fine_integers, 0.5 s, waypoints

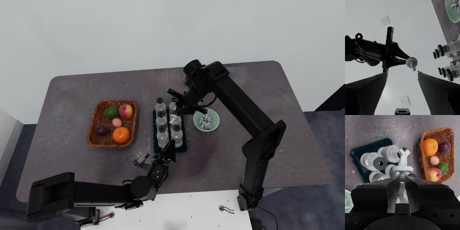R 316 -59 248, -5 53 -84, 32 81 49, 7. L 190 -25 244, 87 -48 10, 26 26 -93, 52. Camera -93 -15 920, 51 -3 -86, -9 -100 -1
31635,-5907,24783,-4456,-28535,-8142,702,19028,-2463,24363,-5597,15284,-13659,5174

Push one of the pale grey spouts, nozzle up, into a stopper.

27881,-6359,25548,-9459,-25863,-9112,0,18914,-2427,24749,-5645,15142,-13790,5202
